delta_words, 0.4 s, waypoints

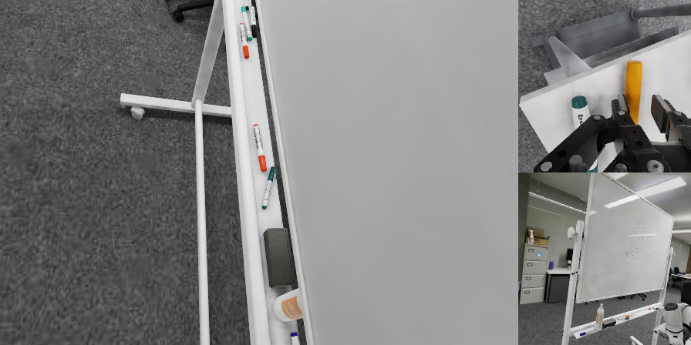R 689 677 399, 9 93 36, 15 -37 92, 30. Camera 708, 27 84 48, 95 -31 0

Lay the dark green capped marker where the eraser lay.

R right 2 up 23 near 16 tipaway 0
